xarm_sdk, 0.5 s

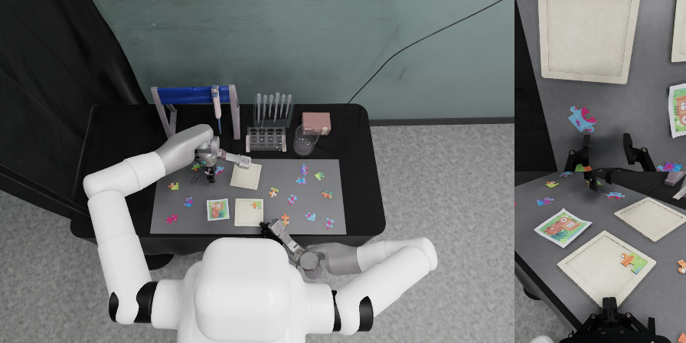R 274 -47 18, 61 64 -47, 73 -69 0, 0. L 463 154 48, 0 1 -100, -100 1 0, 42. Camera 19 -30 1186, 38 1 -93, 4 -100 1
right.set_servo_cartesian([273.8, -47.3, 17.8, -179.9, -62.2, 46.4])
right.set_gripper_position(0)
left.set_servo_cartesian([463.1, 154.2, 48.5, 179.8, 0.4, -90.8])
left.set_gripper_position(509)

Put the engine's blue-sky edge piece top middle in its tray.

right.set_servo_cartesian([273.7, -47.5, 17.7, -179.9, -62.2, 46.4])
left.set_servo_cartesian([507.8, 229.2, 35.4, 180.1, 0.1, -66.0])
left.set_gripper_position(497)
